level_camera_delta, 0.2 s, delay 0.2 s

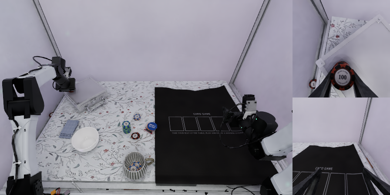R 409 552 522, -4 14 99, 100 2 4, 95. L -469 603 748, -8 87 48, 99 1 14, 41. Camera 680, -1 67 74, 100 2 0

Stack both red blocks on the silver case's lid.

R500500500500500500500 L502499506503503500488
